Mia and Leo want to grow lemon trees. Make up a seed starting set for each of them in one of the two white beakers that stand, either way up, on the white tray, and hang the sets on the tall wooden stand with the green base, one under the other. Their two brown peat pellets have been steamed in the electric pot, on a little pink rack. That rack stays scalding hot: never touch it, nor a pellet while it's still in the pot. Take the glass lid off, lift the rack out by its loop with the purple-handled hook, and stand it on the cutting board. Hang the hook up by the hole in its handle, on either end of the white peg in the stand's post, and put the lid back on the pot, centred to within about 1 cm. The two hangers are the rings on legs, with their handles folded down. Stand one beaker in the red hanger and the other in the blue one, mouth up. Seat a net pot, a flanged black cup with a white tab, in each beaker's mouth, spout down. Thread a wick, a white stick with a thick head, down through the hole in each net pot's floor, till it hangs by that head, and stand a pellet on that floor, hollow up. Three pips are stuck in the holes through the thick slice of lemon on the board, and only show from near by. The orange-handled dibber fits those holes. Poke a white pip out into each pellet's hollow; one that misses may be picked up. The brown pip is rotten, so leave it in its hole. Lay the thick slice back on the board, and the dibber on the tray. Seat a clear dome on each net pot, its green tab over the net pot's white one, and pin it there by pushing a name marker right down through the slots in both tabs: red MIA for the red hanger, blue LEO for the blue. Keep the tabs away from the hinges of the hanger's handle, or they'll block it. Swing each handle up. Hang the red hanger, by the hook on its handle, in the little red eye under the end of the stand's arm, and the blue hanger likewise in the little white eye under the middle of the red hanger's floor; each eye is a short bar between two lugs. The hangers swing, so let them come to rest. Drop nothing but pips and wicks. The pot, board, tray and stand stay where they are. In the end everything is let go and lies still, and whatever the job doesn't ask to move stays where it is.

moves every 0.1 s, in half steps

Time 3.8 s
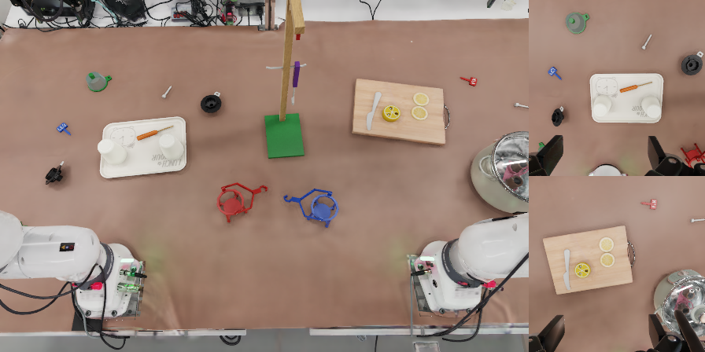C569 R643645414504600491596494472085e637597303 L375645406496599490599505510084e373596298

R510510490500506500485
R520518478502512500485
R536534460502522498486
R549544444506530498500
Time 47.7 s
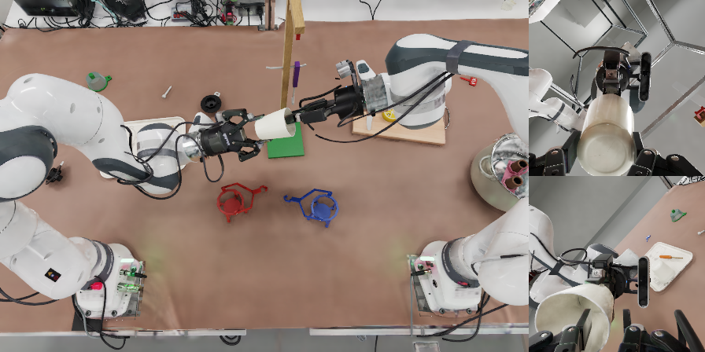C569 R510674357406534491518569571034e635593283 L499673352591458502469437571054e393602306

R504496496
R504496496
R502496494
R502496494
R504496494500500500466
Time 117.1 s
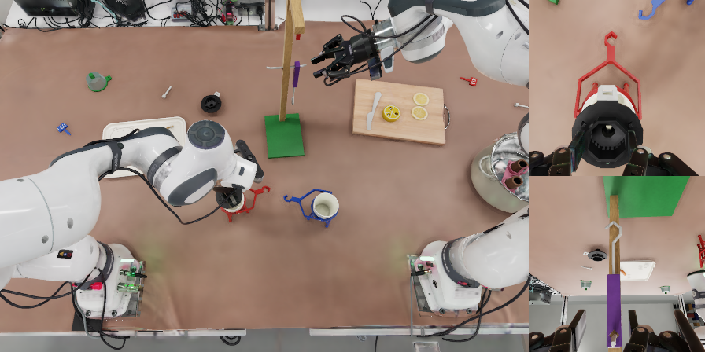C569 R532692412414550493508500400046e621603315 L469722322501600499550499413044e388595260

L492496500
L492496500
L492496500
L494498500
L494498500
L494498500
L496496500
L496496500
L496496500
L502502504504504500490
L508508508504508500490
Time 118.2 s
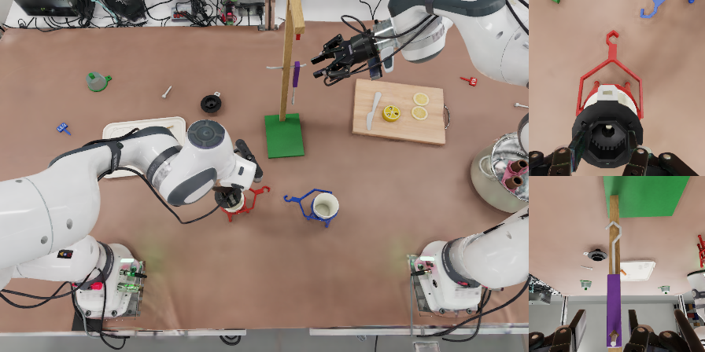C569 R532692412414550493508500400045e621603315 L468722322500600500549500413044e388596259

L510510506502506500490
L512510504
L514510502
L514508502
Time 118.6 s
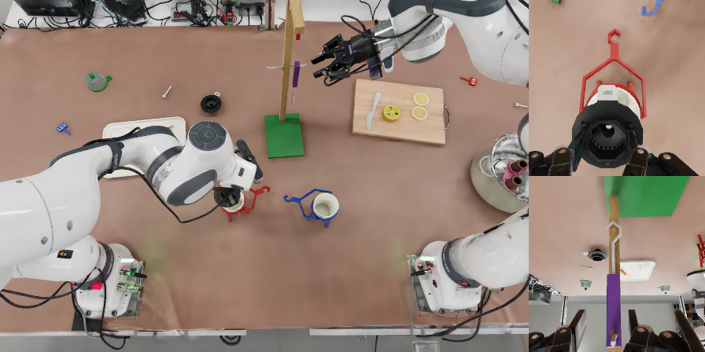C569 R532692412414550493508500400045e621603315 L468722323499600501548502412044e388596259

L514520502
L514530502
L512538500
L510544498
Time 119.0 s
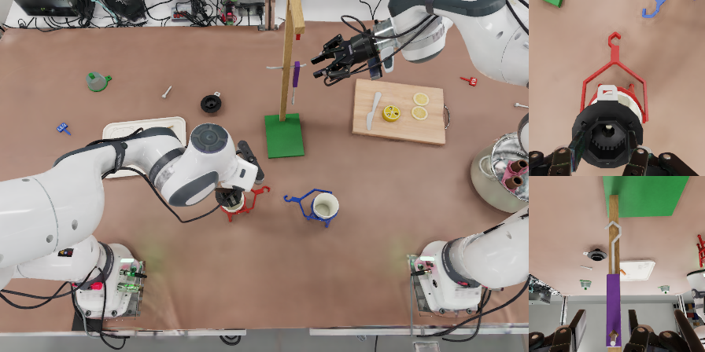C569 R532692412414550493508500400045e621603315 L469724324499600503546503411044e389596261

L508544496
L506542494496498496490
L506536492496498496490
L506534492
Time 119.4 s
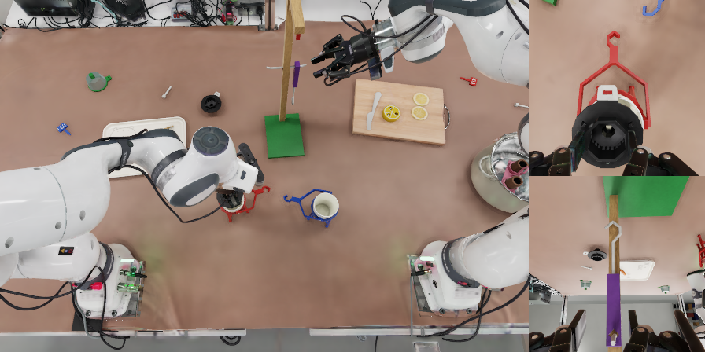C569 R532692412414550493508500400045e621603315 L469727324499600502546503411044e390595265

L504534494
L504534494
L504528494496496498490
L506522492496496498490
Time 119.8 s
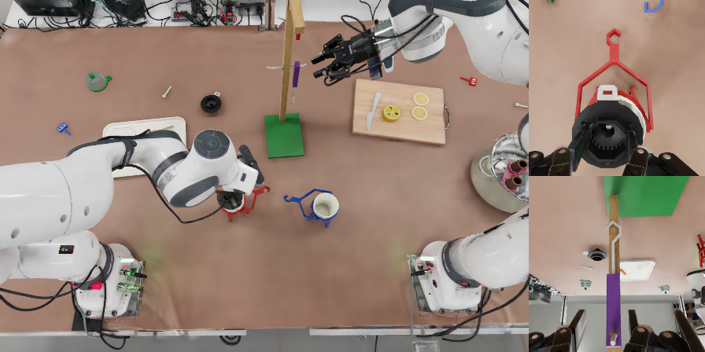C569 R532692412414550493508500400045e621603315 L469730324499600503545503411044e390595268

L506518492496496498490
L508514494496496496490
L508514494496496496490
L506512494496496496490
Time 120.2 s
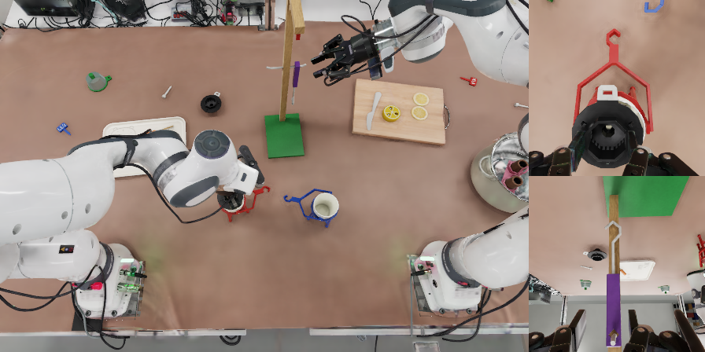C569 R532692412414550493508500400045e621603315 L469730324499600503546503411044e390595269

L504512494
L502512492
L502512492
L502512492
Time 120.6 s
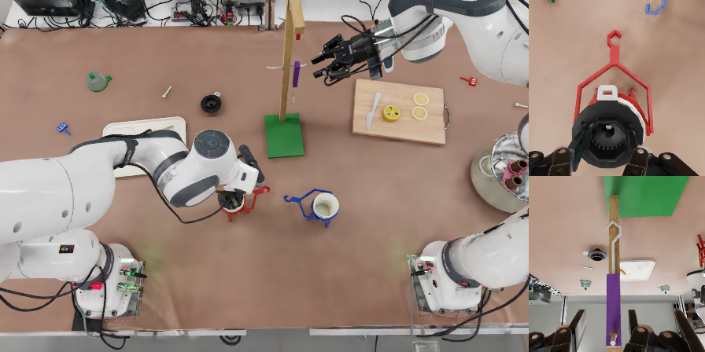C569 R532692412414550493508500400045e621603315 L469731324500600503547502412045e390595269

L502512492
L502512492
L502512492
L502512492
L502498492
L502482492
L502468492
L502452490
L502440490
L500428492
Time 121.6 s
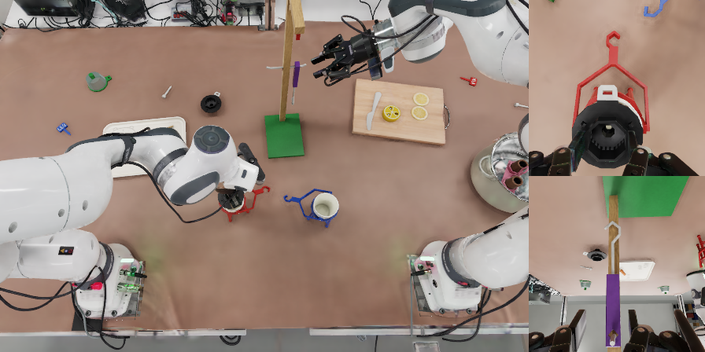C569 R532692412414550493508500400045e621603315 L470728324500600500549500413045e390595268

L498438494
L498450494
L496462492
L496470490
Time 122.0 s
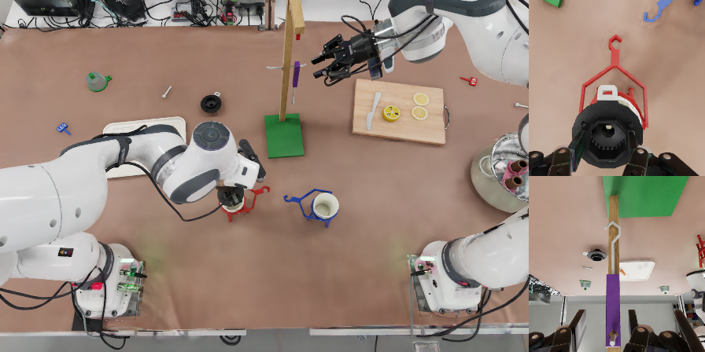C569 R532692412414550493508500400045e621603315 L470724324500600501549501413045e389595264

L496472490
L496474490
L498474494
L500478496
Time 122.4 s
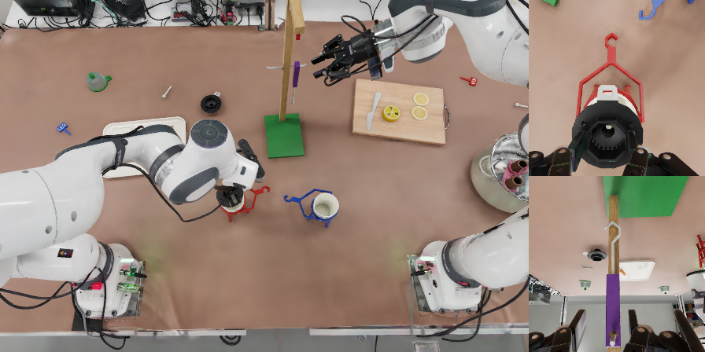C569 R532692412414550493508500400045e621603315 L470722323500600500547500412045e388595262

L500486500
L500494500
hold
L498506500
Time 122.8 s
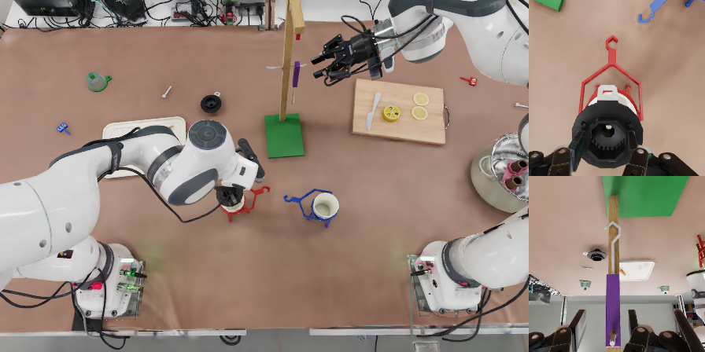C569 R532692412414550493508500400045e621603315 L470720323500600502547501412045e388596258

L498508500
L498508500
L498508500
L498508500
L500508500
L502506500
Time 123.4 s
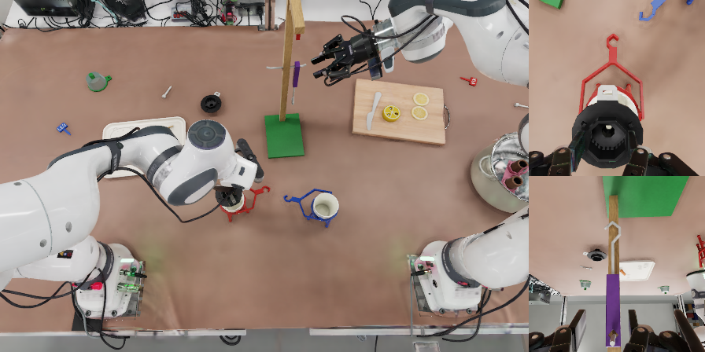C569 R532692412414550493508500400045e621603315 L469721323500600501547501412045e388596258

L504504500
L504504500
L506504500
L506510500
L506514502500500496490
L506512502
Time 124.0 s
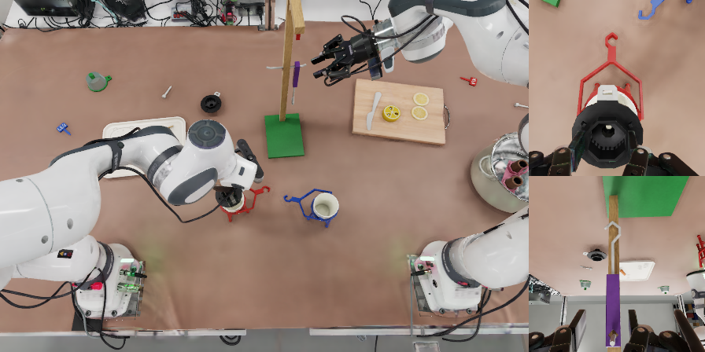C569 R532692412414550493508500400045e621603315 L469722323500600500547500412045e388596260

L504510502
L504506502
L504502502
L504512502
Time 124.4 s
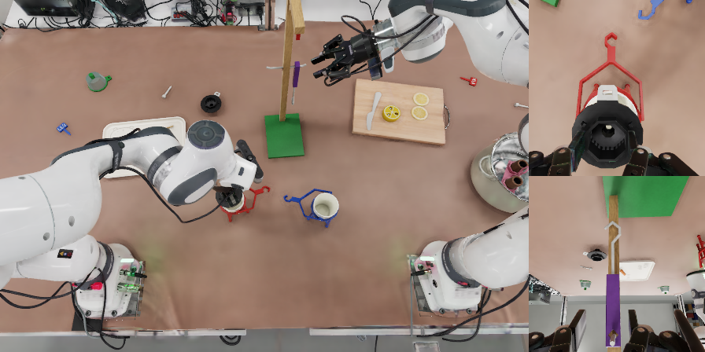C569 R532692412414550493508500400045e621603315 L469722323501600500547500412045e388595261

L504524502
L504532500
L502536498
L502526500
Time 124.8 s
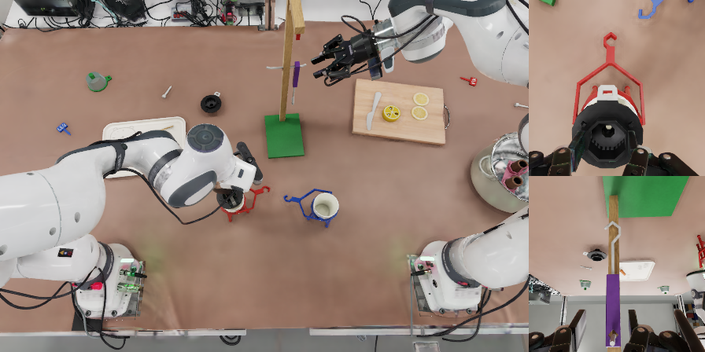C569 R532692412414550493508500400045e621603315 L469726323502600500547499412045e389595263

L502522502
L502520504
L502520504506502504490
L500522504506502504490
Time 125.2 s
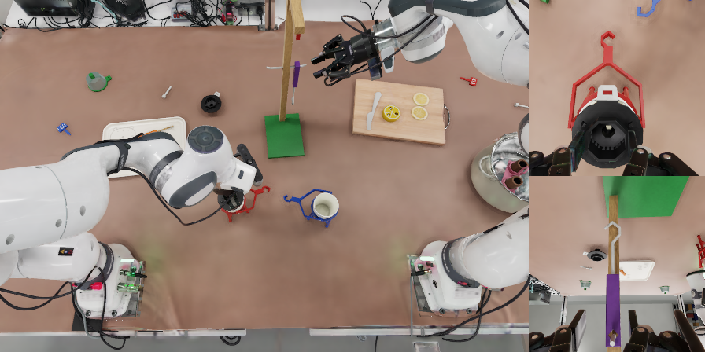C569 R532692412414550493508500400045e621603315 L469729322503600499547498412045e389595266

L500522506506500504490
L500522506506498504490
L500516506506498504490
L502512504504498504490
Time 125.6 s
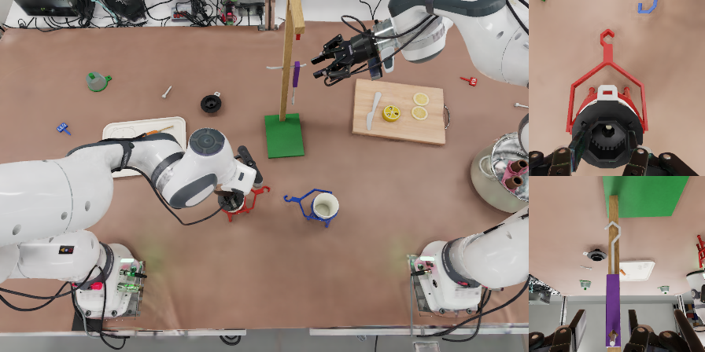C569 R532692412414550493508500400045e621603315 L469731322503600499546498411045e390595269

L502506504506498504490
L502504504506498504490
L502502504506498502490
L502502504506496502490
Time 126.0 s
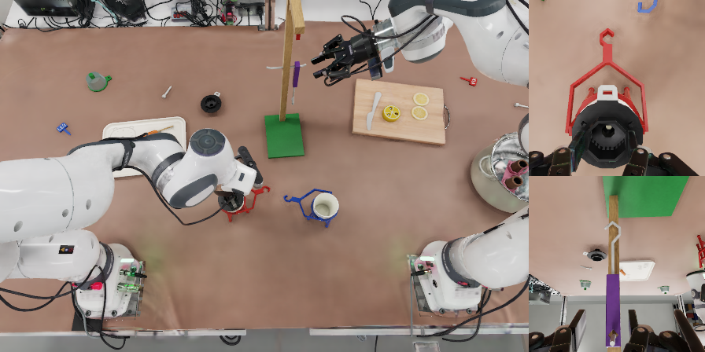C569 R532692412414550493508500400045e621603315 L469732322502600500546498411045e390595269

L502502504506496502490
hold
hold
hold
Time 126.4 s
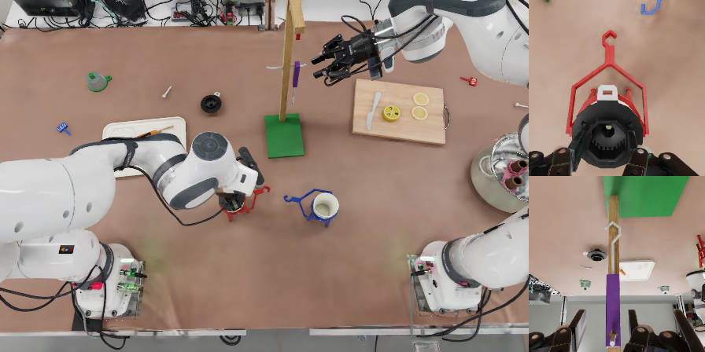C569 R532692412414550493508500400045e621603315 L470732323502600502547501412045e390595270

hold
hold
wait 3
R486508498 L498500500500500500514
R472516496 L498500500500502500514
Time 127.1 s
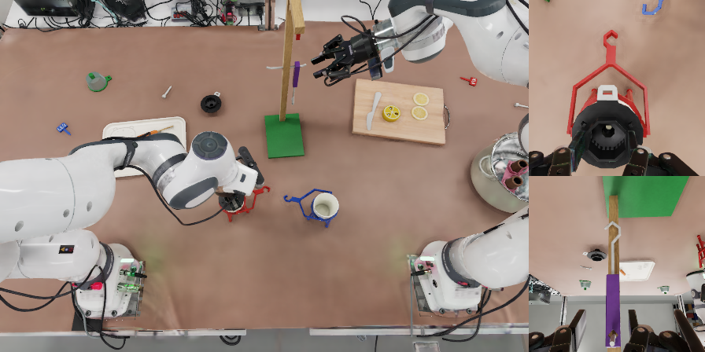C569 R532692411414550493508500400045e621603315 L470732323502600502547501412046e390595270

R458524494502502500500 L498486500500502500514
R446530495 L498472500500502500510
R446530501 L498456500
R450528508 L498444498
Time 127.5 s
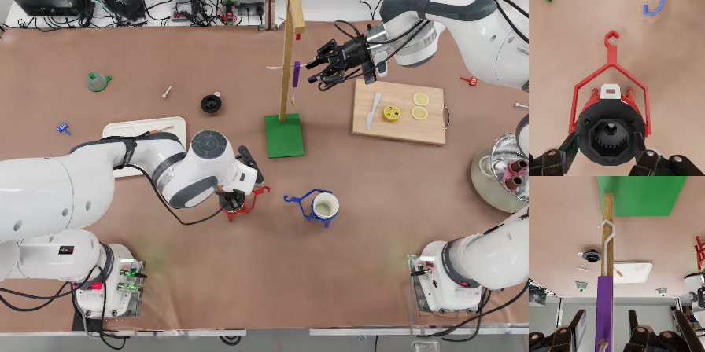C569 R527695408414551492510500400045e620604315 L469731323502600501548501412058e390595269

R460524514 L498438496
R466522518502506502500 L500436494
R466518520502506502500 L498440494
R466516520502506502500 L498446492
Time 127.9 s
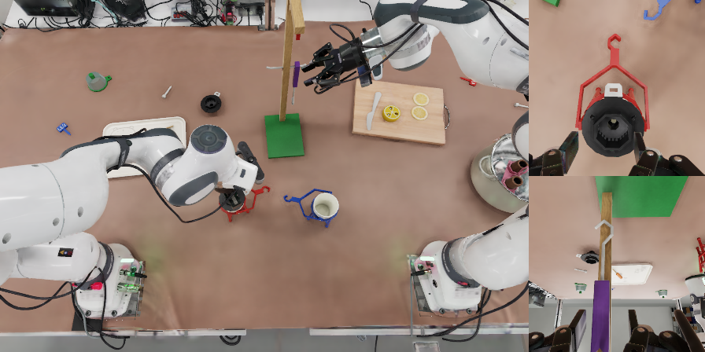C569 R525697408415552492510501400045e619604315 L469726324501600502548501412058e389595265

R466514520500506502500 L498450490
R464516520500506502500 L498458490
R462516522500506504500 L500466488
R458518522500506504500 L500470488
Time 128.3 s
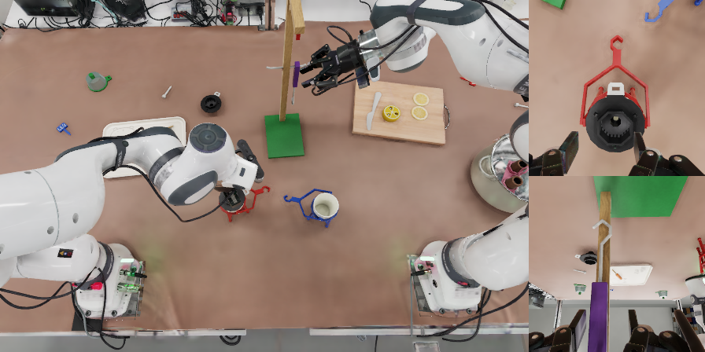C569 R523698407415552492509500400045e618604316 L469724324500600503548503412058e388595263

R462516524500506504500 L500472488
R466512524502506502500 L500472486
R470510526502506502500 L500472486
R472506526502506504500 L500474490
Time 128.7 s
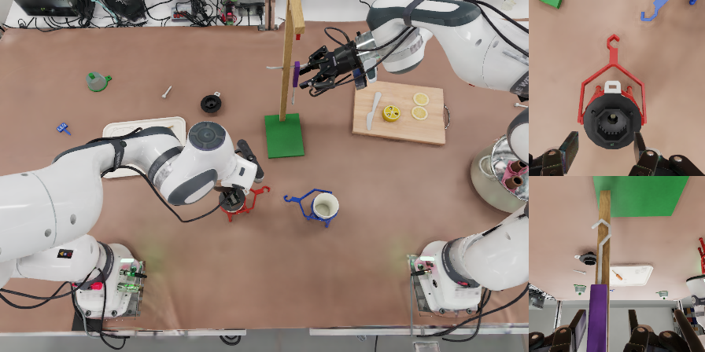C569 R522699407415552492509500400045e617605316 L469723323501600501547501412058e388595261

R474506524502504504500 L500480494
R474506524502504504500 L498488498
R478508520
R484508514 L498504500
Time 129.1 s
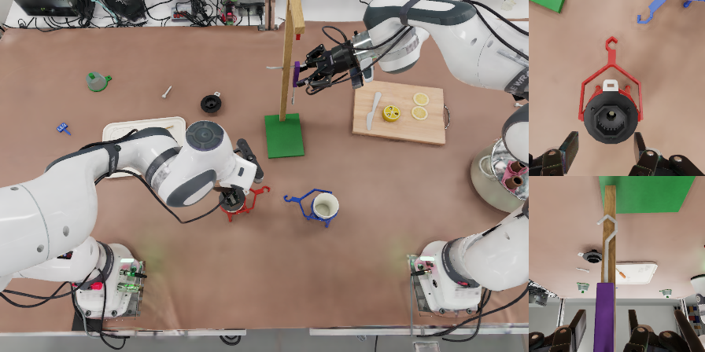C569 R519699409414551494508501400045e616606318 L469720323501600503546502411058e387596257

R492504508 L498508500
R498500504 L498508500
R502496500 L498508500
R504494498 L498508500
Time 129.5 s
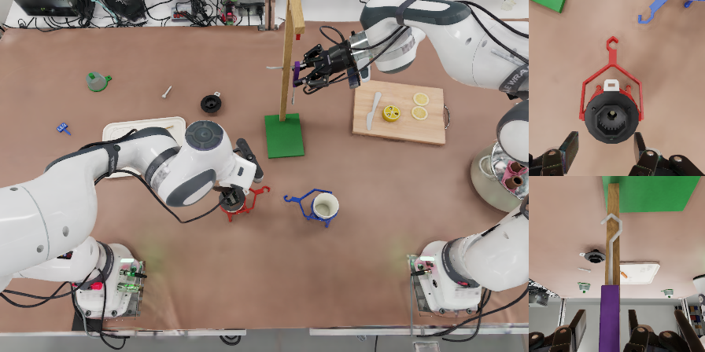C569 R518700410414550494507501400045e615607319 L469720323501600503547502412058e387596257

R504496498 L500508498
R504496496 L502506500
R504496496 L504506500
R504496496 L506504500
R504496496 L506504500
R504496496 L506504500
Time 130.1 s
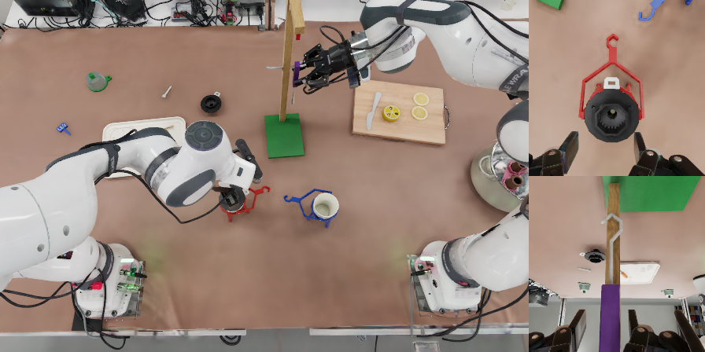C569 R518700410414550494507501400045e615607319 L469720323501600502547501412058e387596257

R504496496 L506502500
R504496496 L506502502
R504498496 L506500504
R504498496 L504498504
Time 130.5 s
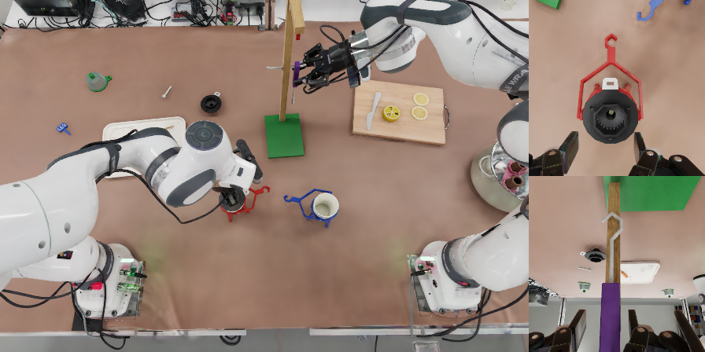C569 R518699411414550494507502400045e616607319 L469721322501600501547500412058e387596258

R504500496 L504498502
R504502496 L502498502
R504502496
R504502498
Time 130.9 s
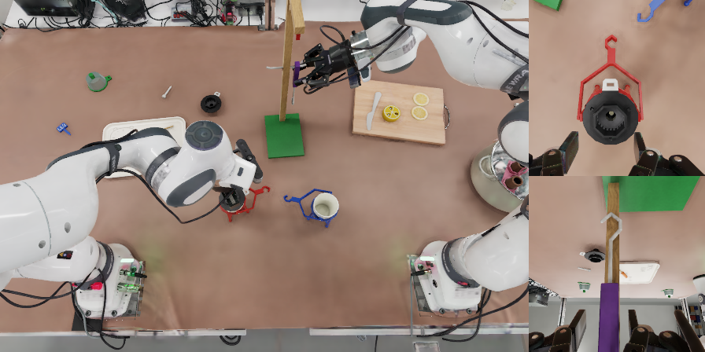C569 R518700410414550494507502400045e616607319 L469721323502600501547501412058e387596258

hold
hold
R500502500
R500504500
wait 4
R498502500500500500460
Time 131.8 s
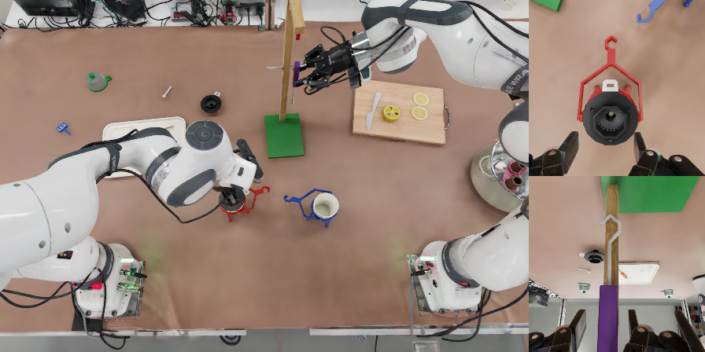C569 R519700410414550494507501400045e616607318 L469721323502600502547501412058e387596258

R498502500500500500460
R498502500500500500460
R498502500500500500470
R498500500500500500480
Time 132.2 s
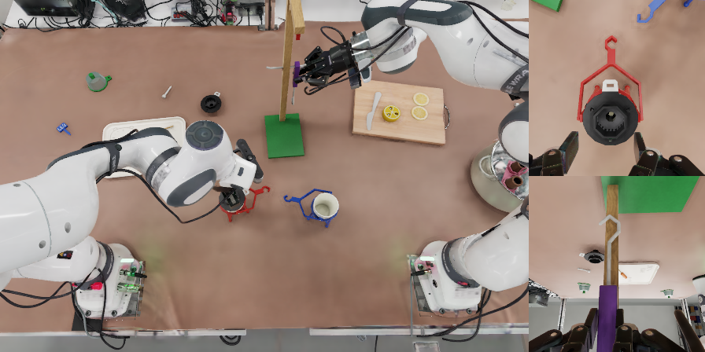C569 R519700410414551494507501400021e616607318 L469721323502600502547501412058e387596258

R498500500500500500480
R498500500500500500480
R498500500
R498500500
R498500500
R498500500
R498500502
R500500502
R500500502
R498500502
R500498500
R502494500498498498490
R506494500498498496490
R510492502498498492490
R516492502498498486490
R522492502498498482490
R524492502498500478490
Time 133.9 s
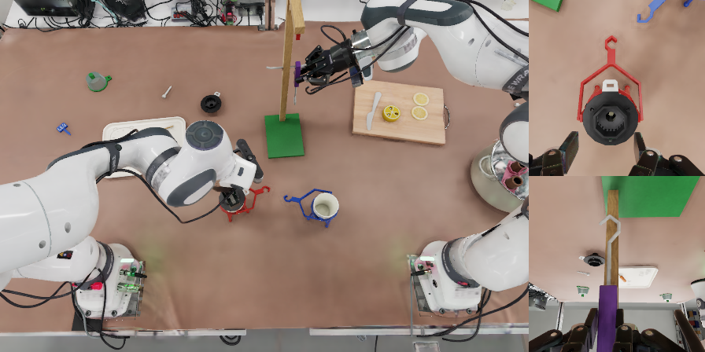C569 R520700410416554494509502400021e616606318 L469721323502600502547501412058e387596258

R526492502498500478490
R524492502498502476490
R524492502498502476490
R522492502500502476490
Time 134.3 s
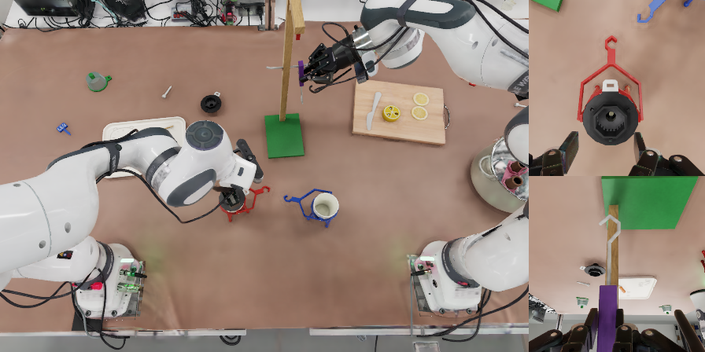C569 R523699410421561494509501400021e617605316 L469721323502600502547501411058e387596258

R522492502500502474490
R522492502500502474490
R522490504500502472490
R522490504500504472490
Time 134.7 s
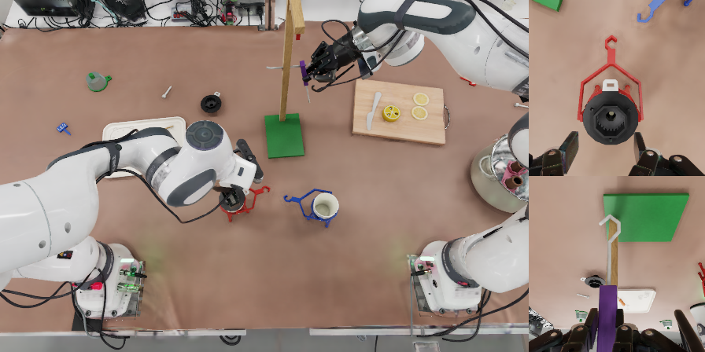C569 R526699410428569494510502400021e617604314 L469721323502600502546501411058e387596258

R522490504500504474490
R516490504498504480490
R512492504498504486490
R508494504498502490490
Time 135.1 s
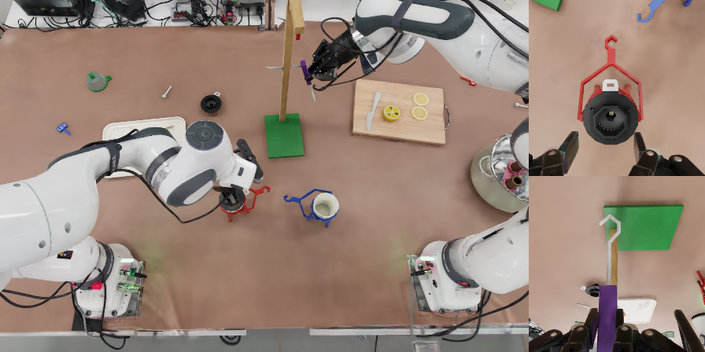C569 R527698410433574495509501400021e617603313 L469721323502600502546501411058e387596258

R508494504498502492490
R508494504498502492490
R508496504498502492490
R504494502498502494490
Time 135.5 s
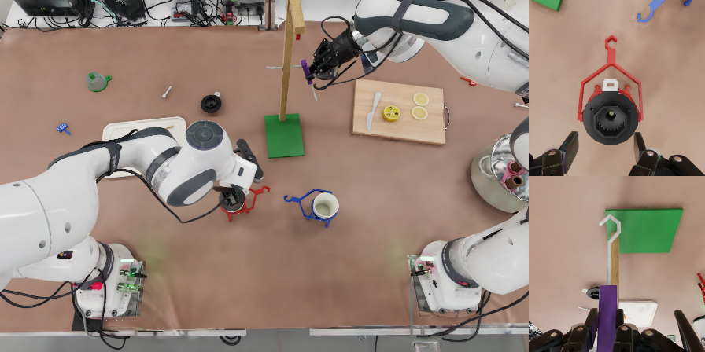C569 R528698411435576495509501400021e616603313 L469721323502600502546501411058e387596258

R502496500
hold
hold
hold
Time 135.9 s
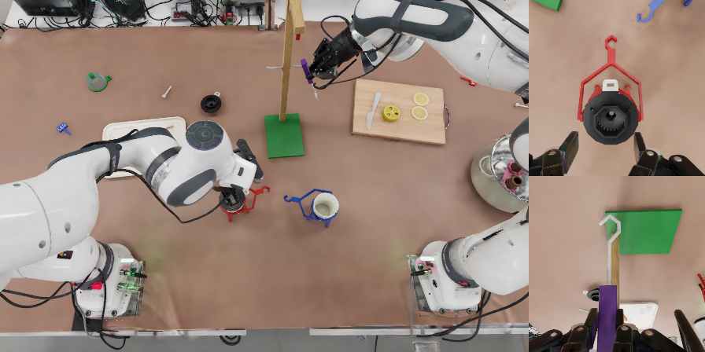C569 R528698411436577495508500400021e616603312 L469721323502600502546501411058e387596258

hold
R506496498
R512494500
R520492500
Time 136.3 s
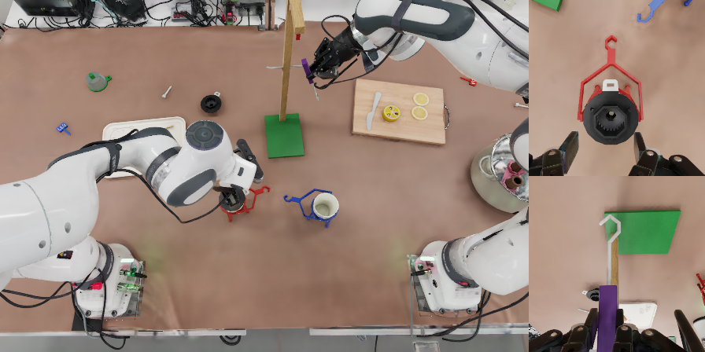C569 R529697411436577495508500400021e616603312 L469721323502600502546501411058e387596258

R524492502
R526490502
R526490502
R528488500
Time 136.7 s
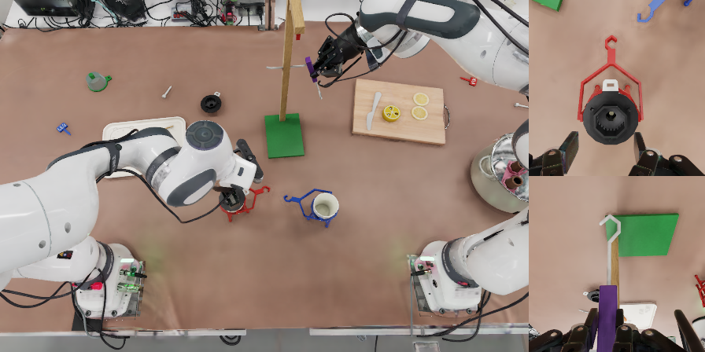C569 R532696412436577495508500400021e617603312 L469721323502600502546501411058e387596258

R530490500
R534492496
R538494494
R538496492
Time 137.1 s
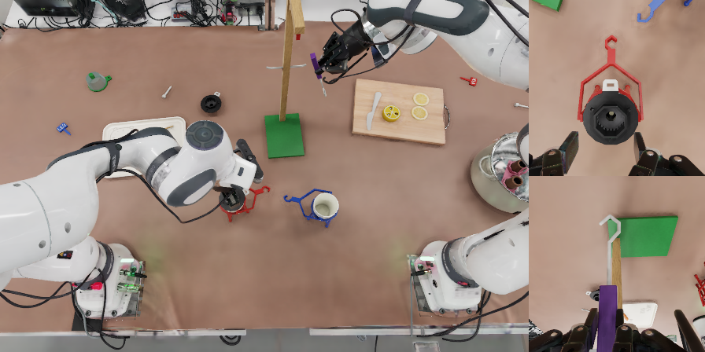C569 R535694413436577495507500400021e618602311 L469721323502600502546501411058e387596258

R530498492
R526500490
R526500490
R526500490
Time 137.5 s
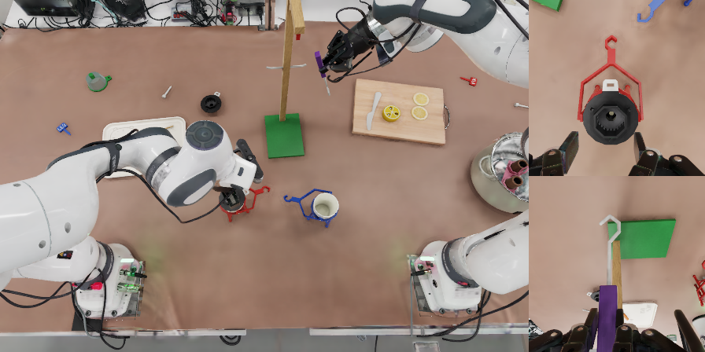C569 R538693413436577495507499400021e620601310 L469721323502600502546501411058e387596258

R528500490
R528500492
R522502490
R516504490
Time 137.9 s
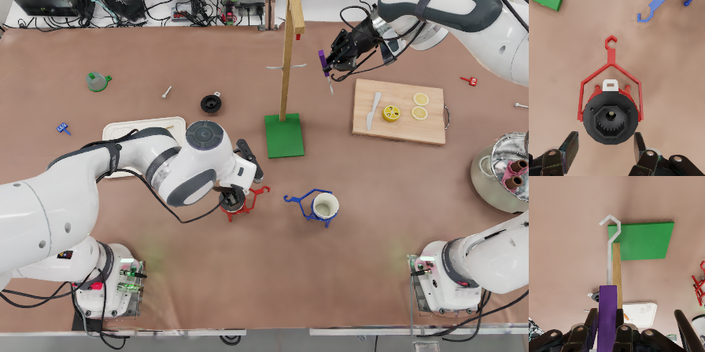C569 R540692413436577495506499400021e620601310 L469721323502600502546501411058e387596258

R512506490
R510506490
R510506490
R510506492
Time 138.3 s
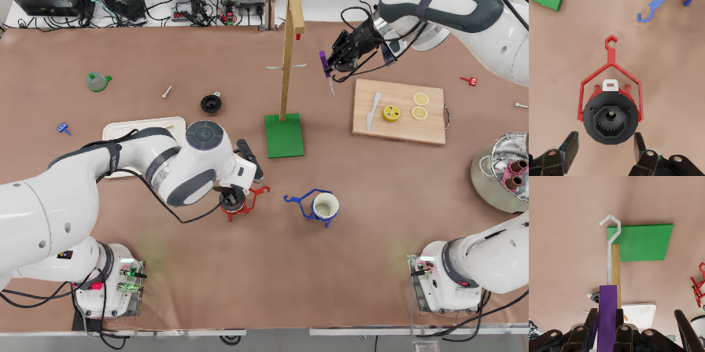C569 R541693413436577495507499400021e621601309 L469721323502600502546501411058e387596258

R506502494
hold
hold
R496498500
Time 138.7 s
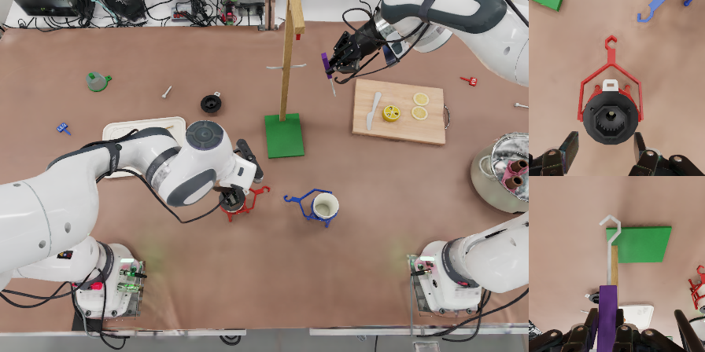C569 R542693412436577494509500400021e622600309 L469721323502600502546501411058e387596258

R496500502
R498502504
R498502504
R498502504
R498502504
R498502504
R498502504
R498484504 L496502516500496500500
R498466504 L492506532500494500500
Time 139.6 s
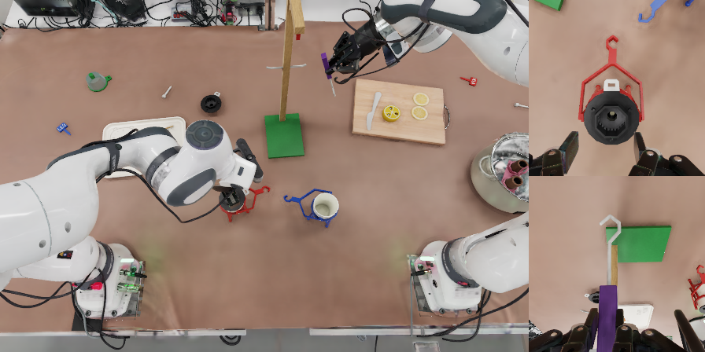C569 R542692412436577494509500400021e622600308 L469721324501600502547501412058e387596258

R516450496500498502490 L485510560500488500500
R534438488500496504490 L483516578498486500500
R536448486 L493518562496488498500
R558464477498490502490 L501524562494488496500
